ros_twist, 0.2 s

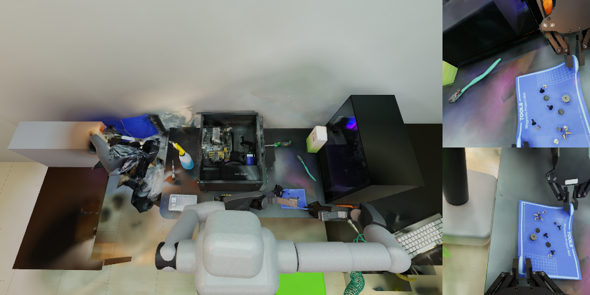R 221 -414 34, 19 70 -68, 96 2 29, 9. L 323 -293 36, 38 -63 -67, -87 -1 -49, 9. Camera 33 35 1282, 41 2 -91, 1 -100 -2

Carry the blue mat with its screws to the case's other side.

right_twist: {linear: {x: 0.003, y: -0.005, z: -0.009}, angular: {x: 0.00, y: 0.00, z: 0.00}}
right_gripper: {position: 0.000}
left_twist: {linear: {x: 0.002, y: -0.006, z: -0.011}, angular: {x: 0.00, y: 0.00, z: 0.00}}
left_gripper: {position: 0.000}
